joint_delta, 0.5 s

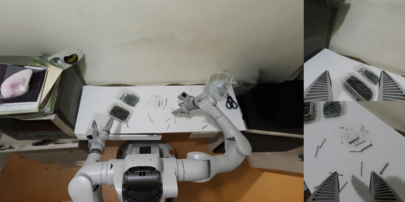R joints -51 -65 -14 -124 31 -77 48, 479 -237 95, 27 36 -89, 76 -65 -3, 77. L joints 140 -17 -10 -168 -17 31 -11, 364 260 203, 94 0 -33, 10 -95 30, 119. Camera -104 -21 1258, 49 -3 -87, -3 -100 1

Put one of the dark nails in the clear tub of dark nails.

R833467152571696479351488 L500500500500500500500499
